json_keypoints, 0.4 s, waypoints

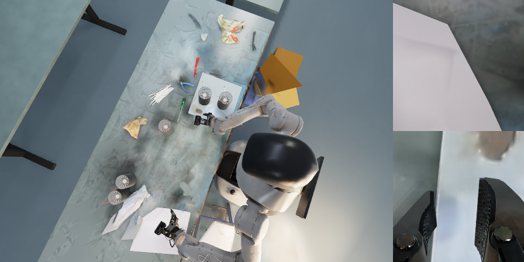R 398 -234 19, 52 -23 -82, 18 -91 38, 28. L 374 504 149, 75 -13 -65, -17 -98 0, 120. Camera 319 90 1424, 7 -14 -99, -92 -39 -1
{"right": {"points": [335.7, -206.2, 117.9, 393.9, -212.8, 10.5, 402.5, -256.0, 28.3]}, "left": {"points": [283.8, 520.1, 226.4, 361.8, 435.2, 149.0, 386.2, 572.9, 148.9]}}

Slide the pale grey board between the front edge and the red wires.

{"right": {"points": [336.0, -214.0, 115.5, 394.6, -223.2, 8.7, 402.4, -265.1, 26.5]}, "left": {"points": [283.7, 519.8, 226.6, 361.7, 434.6, 149.1, 386.1, 573.1, 149.0]}}
